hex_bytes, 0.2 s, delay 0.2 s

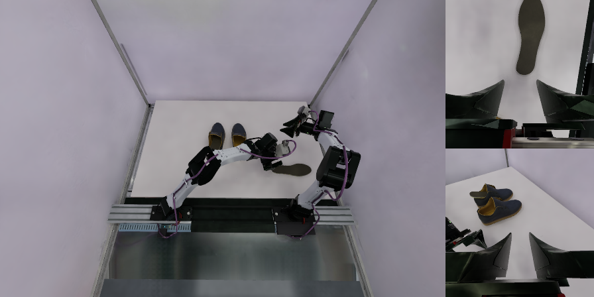R 331 764 575, -85 20 50, 51 2 86, 40. L 270 878 420, 73 68 6, 8 0 -100, 76. Camera 946, 0 87 50, 100 0 0

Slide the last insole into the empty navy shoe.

8008008008008008008B08228028457BC80082D1F3
